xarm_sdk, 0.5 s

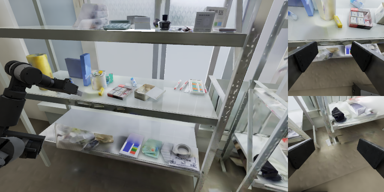R 628 -387 -221, 76 0 -65, -1 -100 -2, 86. L 533 700 111, 72 17 -68, 23 -97 0, 64. Base. Head 30 29. Camera 130 33 464, 77 43 -48, 49 -87 1
right.set_servo_cartesian([628.2, -387.5, -220.7, -178.2, -49.1, -2.1])
right.set_gripper_position(850)
left.set_servo_cartesian([533.0, 700.4, 110.8, 179.9, -47.5, 13.3])
left.set_gripper_position(636)
base.move(0.0, 0.0, 0.0)
head.move(29.9, 28.9)

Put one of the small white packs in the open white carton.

left.set_servo_cartesian([533.2, 700.2, 111.0, 179.8, -47.5, 13.4])
left.set_gripper_position(614)
base.move(24.3, 6.4, -2.6)
head.move(29.8, 28.9)
